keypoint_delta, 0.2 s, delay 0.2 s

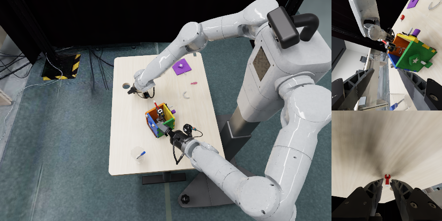R -186 1051 769, -29 86 42, -81 1 -59, 23. L -23 893 427, -67 34 66, 47 88 2, 59. Camera 1071, 0 86 50, 100 0 0

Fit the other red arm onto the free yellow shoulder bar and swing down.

R498506503497501496505501501 L500500500502504500498496500
